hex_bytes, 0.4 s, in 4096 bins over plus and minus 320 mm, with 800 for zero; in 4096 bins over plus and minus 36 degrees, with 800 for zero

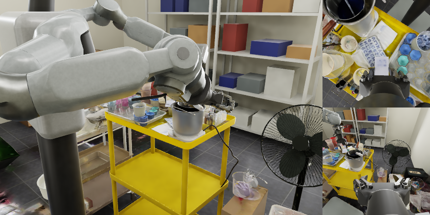R 147 263 707, 39 57 72, 89 -3 -45, 89. L 50 445 1306, -1 100 -9, -99 0 12, 50. Camera 536, 0 34 94, 100 0 0

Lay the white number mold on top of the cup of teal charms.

80080080080080080000070B7D784D7CD83B9E57F1
